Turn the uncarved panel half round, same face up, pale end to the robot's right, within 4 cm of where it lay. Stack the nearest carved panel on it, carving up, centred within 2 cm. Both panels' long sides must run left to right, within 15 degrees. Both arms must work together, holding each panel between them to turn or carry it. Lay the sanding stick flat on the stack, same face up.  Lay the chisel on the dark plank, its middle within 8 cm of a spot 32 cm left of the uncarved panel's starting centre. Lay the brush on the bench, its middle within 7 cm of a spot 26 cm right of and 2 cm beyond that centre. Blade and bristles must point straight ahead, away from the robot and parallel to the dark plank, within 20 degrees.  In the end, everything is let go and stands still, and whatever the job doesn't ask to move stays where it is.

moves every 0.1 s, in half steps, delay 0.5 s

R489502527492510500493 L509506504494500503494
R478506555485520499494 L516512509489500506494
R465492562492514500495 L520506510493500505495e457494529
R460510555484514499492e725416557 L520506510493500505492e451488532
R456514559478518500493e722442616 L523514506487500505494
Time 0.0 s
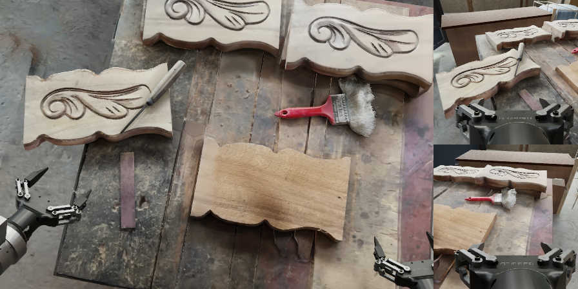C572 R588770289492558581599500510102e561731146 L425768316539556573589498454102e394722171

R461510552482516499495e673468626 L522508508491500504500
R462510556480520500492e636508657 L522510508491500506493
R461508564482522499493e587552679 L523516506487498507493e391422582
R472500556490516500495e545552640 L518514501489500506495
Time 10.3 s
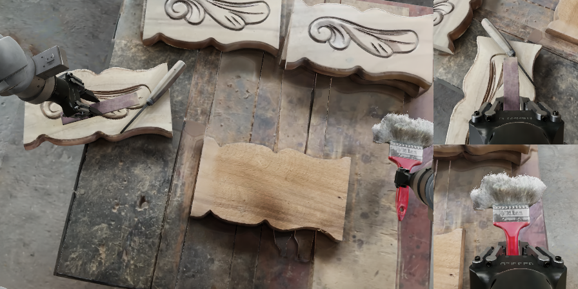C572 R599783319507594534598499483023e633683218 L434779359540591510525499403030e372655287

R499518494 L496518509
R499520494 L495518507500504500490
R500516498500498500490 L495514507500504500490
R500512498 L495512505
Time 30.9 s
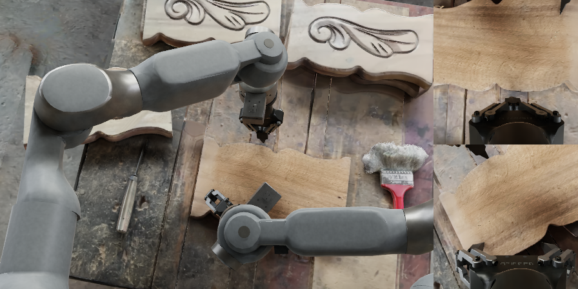C572 R507796303496596528575521437102e599709279 L526795343512597479402515515000e440691322

R500480555515502503500e508508490 L510506457491506498500e500522498
R500474553515502501500e501506496 L513496459491506498500e498518498
R500466551512504500500 L517488460491506496500
R498454551512504500500 L517478462491506496500
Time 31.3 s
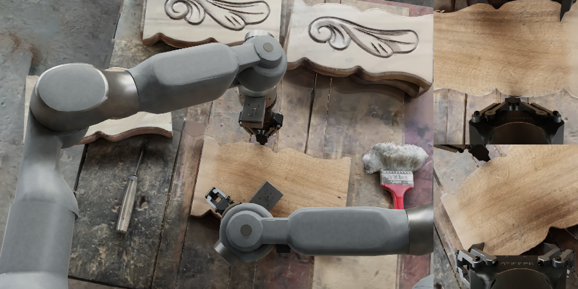C572 R507796304495596529575523438102e600709279 L525795341512597479402515515000e439690322

R496446552513504502500 L515470462493506497500
R495442550513504504500 L515464462493506497500
R495440548513502504500 L515464461493506497500
R495452548513502504500 L513480461493506497500
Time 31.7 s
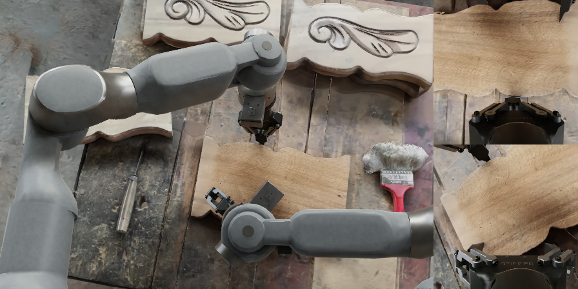C572 R507796304495596529576522439103e601710278 L525794341512597479402515515000e438692322

R497466547513502504500 L515494461491506498500
R496476545513502504500 L514502459491506498500
R497476547513502504500 L515502461491506498500
R497476547513502504500 L515502461491506498500
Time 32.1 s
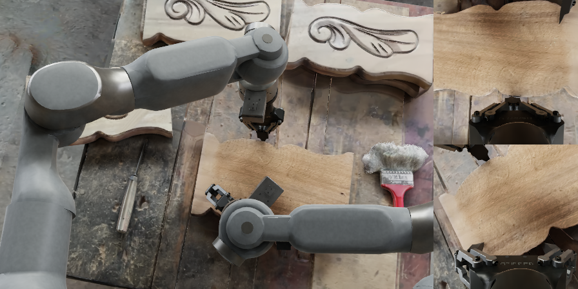C572 R507790305497596529576521438103e600708279 L525788341512597479402515515000e437689322

R497476547513502504500 L515502461493506497500
R497476547515504503500 L515502461493506497500
R497476547515504503500 L515502461491506498500
R497476547515502503500 L515502461491506498500
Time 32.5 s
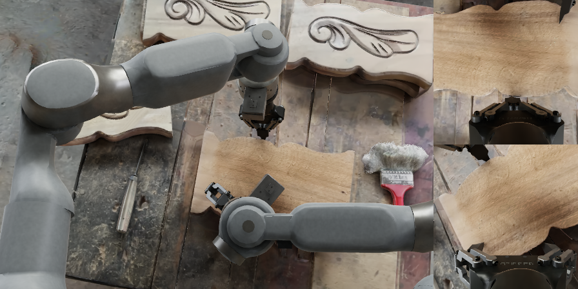C572 R507788305496596528576521438103e600707279 L525786341512597479402515515000e437688322

R499476539515492501500 L509502460491496498500
R502476532515484501500 L502502457490488500500
R508476523515474501500 L495500452488480502500
R514474518516466501500 L490498449484474503500
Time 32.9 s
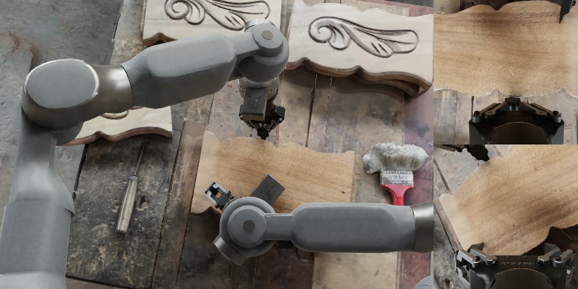C572 R507788305496596529575521438103e601707279 L525786341512597479402515515000e437688322

R517474515518464501500 L488496447482472503500
R518474517520466500500 L490496447480472504500e480492500
R519476515520466500500e542456465 L493496444478474500500e479492498
R519474515520464500500e543456459 L494494446475474499500
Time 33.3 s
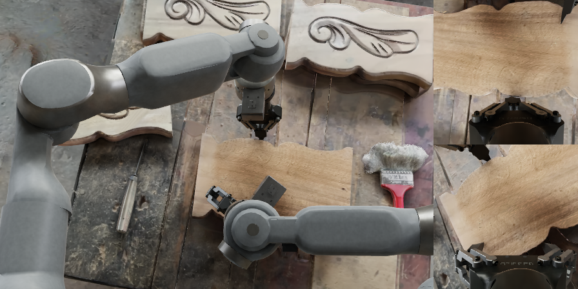C572 R508788303494596529581521445103e603705277 L524786341513597479401514505000e434688322

R520474519522464500500 L496492446475472497500
R519476517523466502500 L497492443475474497500
R521476514521466502500 L501492441474474493500
R523476514521466502500 L505490442474474491500
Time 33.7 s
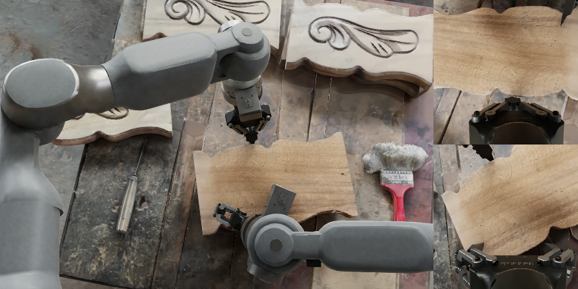C572 R512788298487595530592522469103e612700270 L518786338515595474403510480000e429687322

R521476516521466504500 L506488444473474489500e459506489
R523476514519466504500 L510486443473476487500e457506488
R521476516520466506500e535482404 L508486444475476486500
R521476516520466506500e528486403 L507488442477474486500
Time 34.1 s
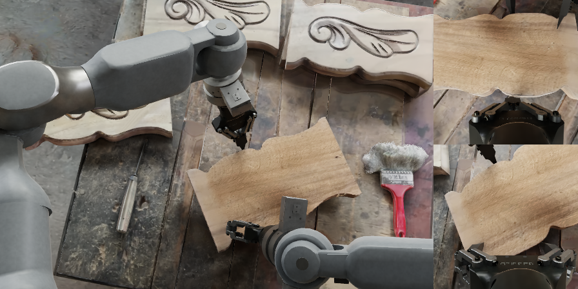C572 R518787294480592533597523496103e620693260 L513786335522592467410505456000e421688320

R523480514518466507500 L511484441479474486500
R521480516516466507500 L513480442481476483500
R521480516514466510500 L517478442482476483500
R519478517512464510500 L518480444482474483500
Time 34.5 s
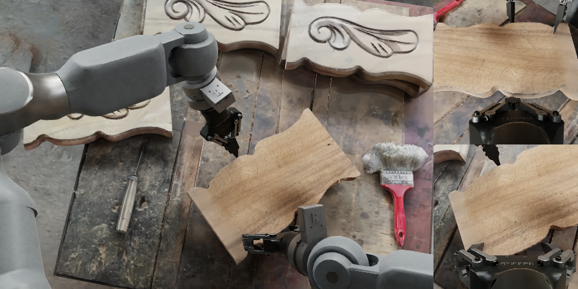C572 R524787292470589534594524523103e628687244 L510786330534585460423501437000e411690318

R519480517510464508500 L521478441485474485500
R516480519510464508500 L520478443487474484500
R514482520508462509500 L524474443491474485500e444524454
R512480518508460509500 L526474442491474487500e448524453
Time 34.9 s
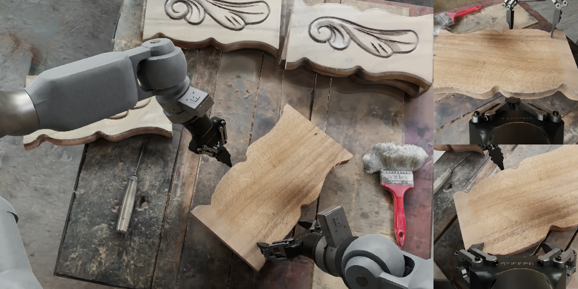C572 R529786291458585531584525548103e632684227 L507786325549578460439498421000e398693312

R512482522505460505500 L528472444492474489500
R508482523505460505500 L529474448494472491500
R505484524505460503500 L531474449495472493500
R504484522502460502500 L533472449495472495500
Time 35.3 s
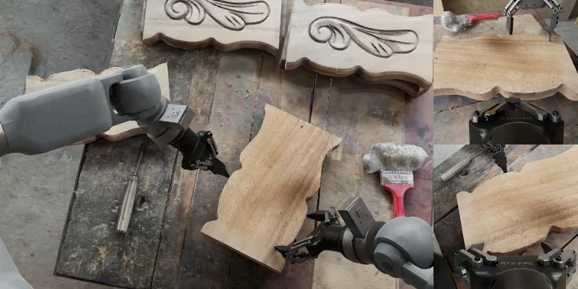C572 R536786292448583521568526569103e633682221 L506786319562572468459495409000e386696304

R500484522500458500500 L536470454495472497500
R498486523500458500500 L538470456496472499500
R496488523500458498500 L541470460496472501500
R494488520499458496500 L544468463496472501500
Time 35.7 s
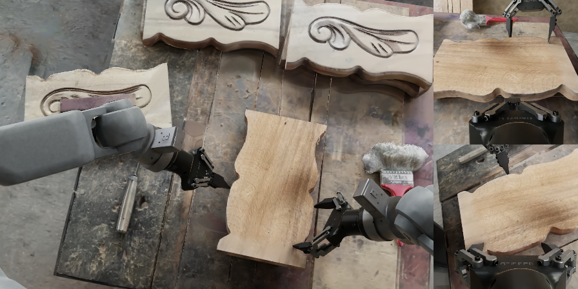C572 R543786294444582507547525585103e632680227 L506786313569570482482492402000e377699295

R490488520501458496500 L547470469494470501500
R487490519501458496500 L548470473492470502500
R485492517499460494500 L547470479492470502500e539520531
R483492516499460494500 L546472487494468501500e546514540
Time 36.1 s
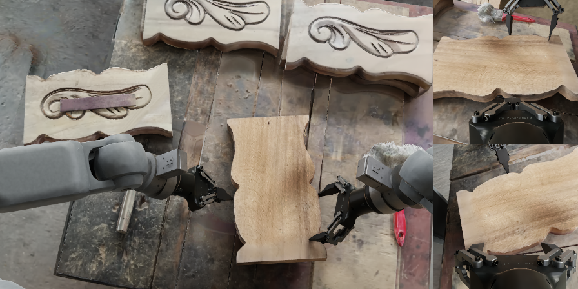C572 R548786298448585491525525594103e630677240 L508787307568573497507489401000e373702290

R480492512499458494500e463500562 L543476492494468503500
R478494510499458496500e462502558 L544476496492466502500
R472494515502458498500 L545476502492464500500
R467494517502458498500 L546478497490466500500e564518539
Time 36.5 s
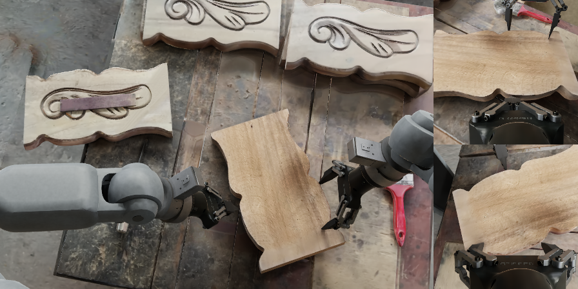C572 R552787304459589479502523597103e624674255 L511787302561579507532484407000e377708291

R460492516502456500500 L548478495489468496500e564516537
R456492515502456502500 L544482498491468496500
R493502528505462493500 L527504491488466500500
R500504533505464493500 L531502490489466498500
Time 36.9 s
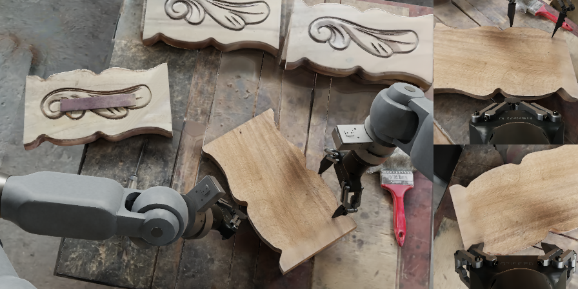C572 R556788310474592472480524595103e617673267 L516787299553584516555481419000e386713298

R496504533505462495500 L529504494491466498500
R496504531504462497500e452484538 L529504494493466495500
R492504524502470498500e455482533 L526504495495472495500
R496502521504476497500 L520504496497480496500
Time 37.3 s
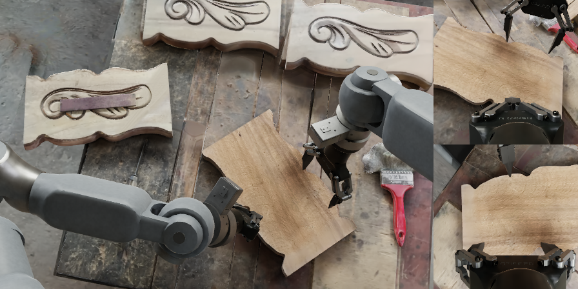C572 R551787313485593467454523586102e608671277 L524784298549584522573474437000e398718303

R498514513502488500500 L510514500500490498500
R499524504 L502528502e503496504
R502530500e484504511 L495536497e497490507
R502532500e482502514 L496532499498500502500
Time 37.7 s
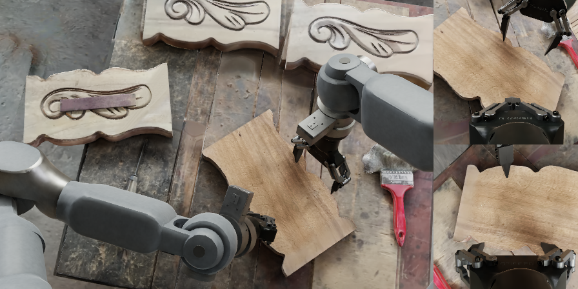C572 R550788319496595468434522571101e600670284 L530784297545584529585469457000e409726303

R505534505504500497500 L496528489494502503500
R500500500500500500500 L500500500500500500500
R500500500 L500500500
R502500500
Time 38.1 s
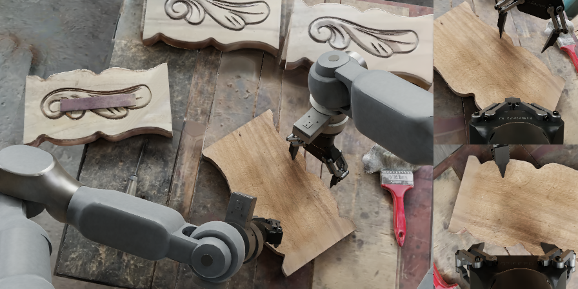C572 R550790322499595468428521566102e596670287 L532787296545584531587467463000e412729303

hold
hold
hold
hold
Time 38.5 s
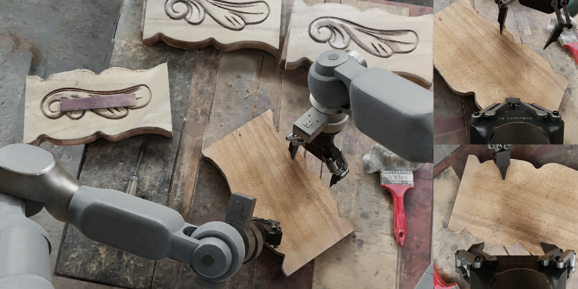C572 R550790322498595468428521566102e595668287 L532789296545584531587467463000e412728303

hold
R504486491500512500500 L490486500502512502500
R509470484498524502500 L479470498505522503500
R512470479497530505500 L474470501508528500500
R510480480495534505500 L473478499508532500500
R510490476495536507500 L467490498511534502500
R512494477497536507500 L469492498510534500500
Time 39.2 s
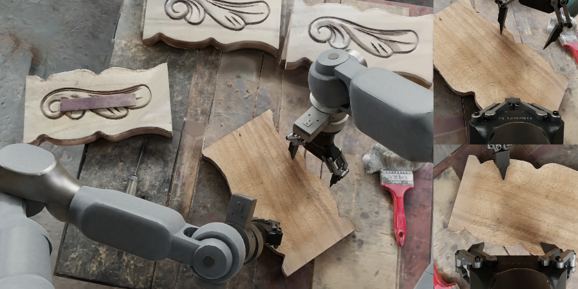C572 R550789322498595468429521567102e596668287 L532789296545584530586467462000e411728303

R512496475497534507500e538492462 L467496496508534500500
R510496476497534507500e535494461 L465496500510532500500
R512498477497534505500 L467498500510530500500
R510500480497530507500 L471502495508528500500
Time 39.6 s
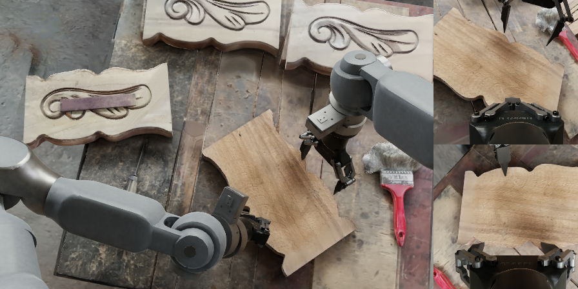C572 R553785318489594467445522581101e602666281 L526785296549583525577471443000e402720304

R505500485499522504500 L479500498506520499500
R504504487501516504500 L485504499504514499500
R498504490501512504500 L489506498504512499500
R500506490498512502500 L488508500502510500500e491466504
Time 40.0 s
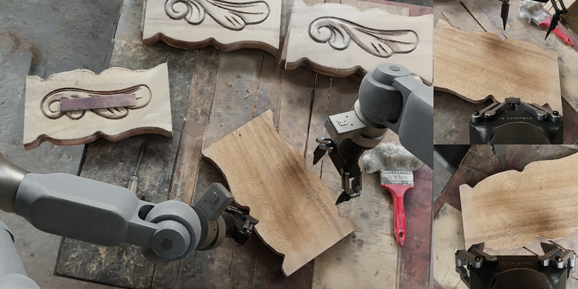C572 R556785314477592470467522592101e610665274 L520785296555582518561476424000e391712302

R498506490498510502500 L488506502502510500500e491462508
R500506490499510504500 L489506504504510499500
R500506492499510504500 L488508502504510499500
R499504494500508502500 L490506502502506500500
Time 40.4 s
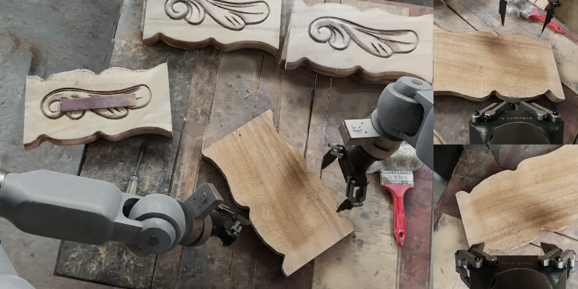C572 R558786312470592473481522596101e615666268 L516785295557581514550479416000e385707300

R495500497 L494500503e502480508
R495496497 Le504482509
R496496501
R496496501 L501498496
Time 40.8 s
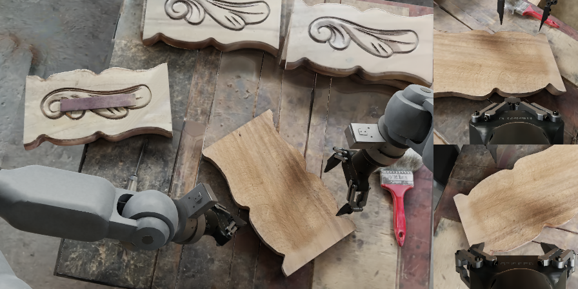C572 R558787310467591475488522597101e617668265 L514787295559580511543481412000e383702300

R496498499 L504498497
hold
hold
hold
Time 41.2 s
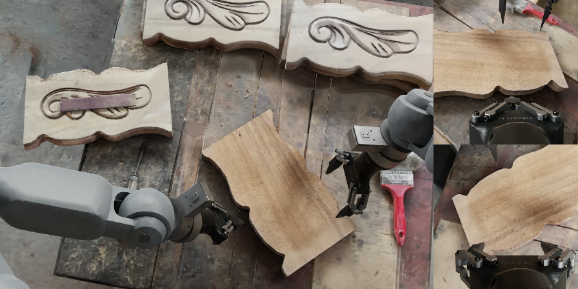C572 R559788309466591476490522597101e618668264 L513788296559580511542482411000e383700300

hold
R500504502498500500500 L500504500
R498508502496498501500 L500508502
R498510502494498501500 L500514502
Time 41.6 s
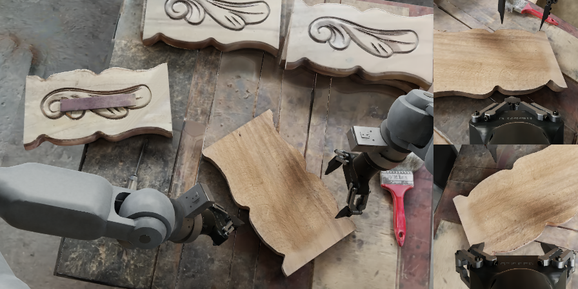C572 R558788309466591476490522597101e618668264 L513788295559580511541481411000e383700300

R498510502 L500518500e510492510
R500508502 L498512498e510486512
R500510500 L498510502
R500512500 L500512502
R500514500 L500516502
R500510500 L498514500
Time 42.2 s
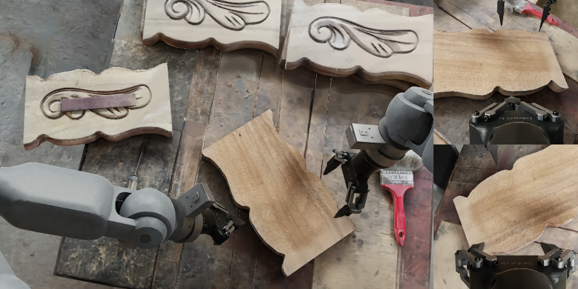C572 R558789309465590473489524596101e617669265 L514789295559580511541481411000e383700301

R500512500 L498514498
R500514500 L498514500e508494509
R500514498 L498516500e510492508
R502514498 L498514502
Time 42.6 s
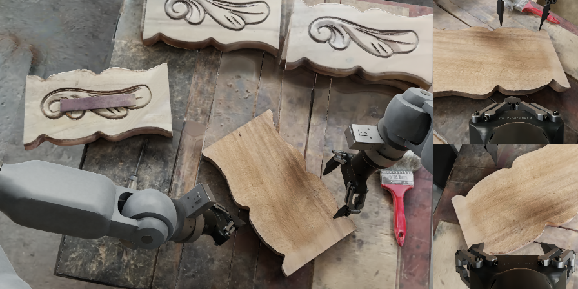C572 R557790309465590473489525596101e617670266 L514790296559580511541481411000e385699302

R502514500 L500514500
R502514500 L500512500
R502514500 L498514500
R502514500 L498516500
